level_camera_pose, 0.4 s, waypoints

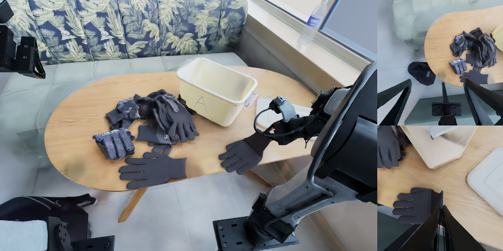R 300 455 402, -36 80 48, 85 6 52, 9. L -323 225 317, -9 87 48, 99 2 16, 98. Camera 544, 6 74 67, 100 -8 0
R575614351464580548585506552009 L419556329491587548599502516098

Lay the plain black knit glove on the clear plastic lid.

R596587374473577557591502541003
